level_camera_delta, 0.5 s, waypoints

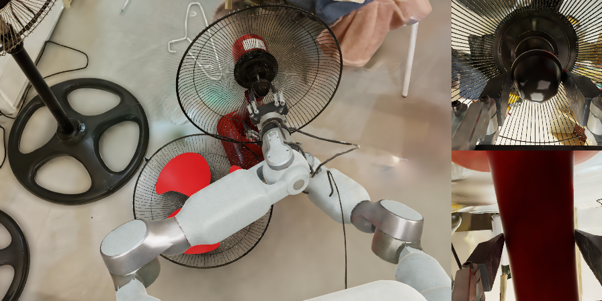R 85 1302 709, -48 35 80, -86 0 -52, 68. L 91 987 624, -12 35 93, -92 31 -24, 46. Camera 1433, 0 91 41, 100 0 0

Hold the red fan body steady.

R499501499500500501458 L498502503491523563455
